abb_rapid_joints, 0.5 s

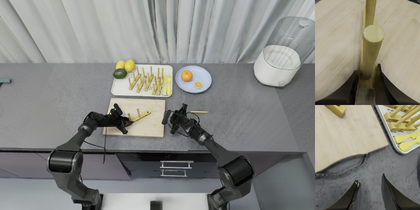R joints 28 90 -56 -14 12 -29, 385 -100 66, 70 29 -65, 70 -42 57, 24. L joints -4 94 -57 -62 44 95, 365 135 34, 37 -59 -71, -85 -53 0, 18. Camera -137 -38 942, 56 2 -83, 0 -100 -3
T_ROB_R: MoveAbsJ [27.7,89.7,-56.5,-14.3,11.7,-29.3], vmax, fine, tool0;
T_ROB_R: g_MoveTo 23.8;
T_ROB_L: MoveAbsJ [-4.4,94.1,-56.7,-61.9,43.6,94.5], vmax, fine, tool0;
T_ROB_L: g_MoveTo 17.5;

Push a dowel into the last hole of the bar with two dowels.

T_ROB_R: MoveAbsJ [13.9,104.9,-89.6,-2.2,63.2,-70.7], vmax, fine, tool0;
T_ROB_R: g_MoveTo 22.6;
T_ROB_L: MoveAbsJ [-4.8,94.3,-56.6,-61.8,44.2,95.5], vmax, fine, tool0;
T_ROB_L: g_MoveTo 0.0;
